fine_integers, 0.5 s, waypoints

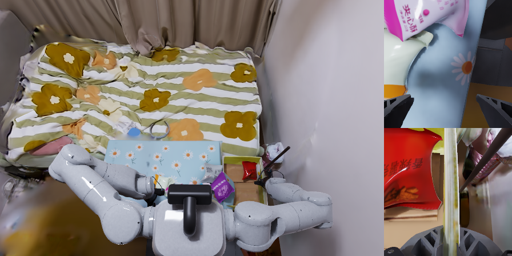R 326 -435 -58, 43 -1 -90, -2 -100 0, 8. L 177 199 69, 1 -8 -100, -99 -16 0, 61. Camera -102 -13 1311, 50 1 -86, 2 -100 0
32557,-43493,-5841,30620,-304,6970,808,17686,19864,6925,23472,-20044,984,6131

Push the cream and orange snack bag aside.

29277,-43519,-5928,30686,-188,6851,0,17725,19667,3749,23480,-20060,951,6250
